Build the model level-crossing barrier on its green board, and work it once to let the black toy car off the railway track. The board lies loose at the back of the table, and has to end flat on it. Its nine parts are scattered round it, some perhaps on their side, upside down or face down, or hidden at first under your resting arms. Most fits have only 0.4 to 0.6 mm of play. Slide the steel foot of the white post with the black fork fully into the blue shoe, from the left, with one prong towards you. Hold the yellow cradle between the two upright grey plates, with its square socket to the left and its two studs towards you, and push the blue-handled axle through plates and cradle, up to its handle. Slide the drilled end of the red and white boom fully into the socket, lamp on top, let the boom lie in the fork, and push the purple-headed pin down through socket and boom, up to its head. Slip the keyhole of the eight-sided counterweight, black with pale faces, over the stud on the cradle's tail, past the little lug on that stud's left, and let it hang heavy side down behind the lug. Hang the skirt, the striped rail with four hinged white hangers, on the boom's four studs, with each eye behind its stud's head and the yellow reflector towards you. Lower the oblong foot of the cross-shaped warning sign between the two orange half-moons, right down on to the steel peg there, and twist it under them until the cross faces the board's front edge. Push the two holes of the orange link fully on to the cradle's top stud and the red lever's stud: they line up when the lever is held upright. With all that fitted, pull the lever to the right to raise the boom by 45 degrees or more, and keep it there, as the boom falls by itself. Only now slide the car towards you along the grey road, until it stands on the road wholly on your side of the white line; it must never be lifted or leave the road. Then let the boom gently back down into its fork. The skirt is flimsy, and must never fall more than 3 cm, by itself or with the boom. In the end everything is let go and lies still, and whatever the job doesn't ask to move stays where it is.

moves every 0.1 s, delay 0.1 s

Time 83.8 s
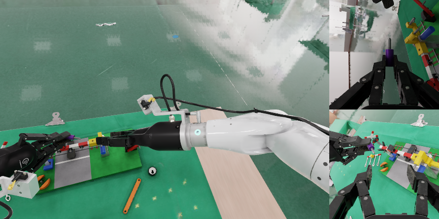C551 R471631324412544518544562565059e588560264 L445630325557538573485592464013e392566202

R529522513497506495500 L510511520522518542490
R519516508498504497500 L510510520522519542490
R514511506499503498500 L510511519522519541490
R507505502 L512513518523520541490e510507511
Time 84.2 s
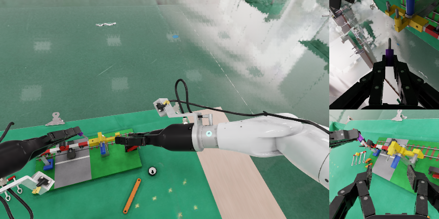C551 R481638328416549523552561559059e590560263 L448635332551548572434575497013e393565206

R502502500 L512515517523520541490e512510510
L512516514519518536490
L512517510516515531490
L509515506511509519490
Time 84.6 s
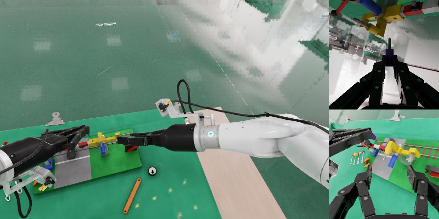C551 R483639329416550524553561559059e590560263 L452642339541552574409517538013e397568211

L507513502506504508490
L503511500
L501507501
L503503501
